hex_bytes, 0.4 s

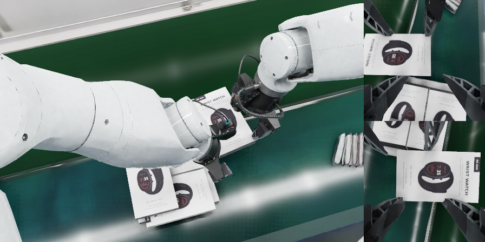R 158 701 325, -18 98 -9, -41 1 91, 79. L 78 700 239, 36 92 17, 42 0 -91, 79. Camera 787, 0 91 42, 100 0 0

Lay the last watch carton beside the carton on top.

B5B53C8DE79986198E0004BFA1B68876E6FD970000
